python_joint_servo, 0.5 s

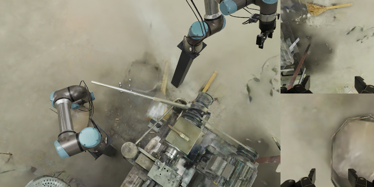R joints -116 26 54 -170 -80 -78, -582 -415 147, -8 -15 -99, 79 -61 3, 66. L joints 73 -126 112 -104 -83 -16, 376 553 1223, 47 -1 -88, -1 100 -1, 87. Camera 335 -424 2389, -21 22 -95, 72 69 0
right.servo_j([-2.017, 0.448, 0.934, -2.964, -1.403, -1.354])
right.gripper.move(0.066)
left.servo_j([1.274, -2.193, 1.961, -1.809, -1.442, -0.282])
left.gripper.move(0.087)

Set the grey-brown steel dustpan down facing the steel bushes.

right.servo_j([-2.038, 0.484, 0.916, -3.018, -1.359, -1.353])
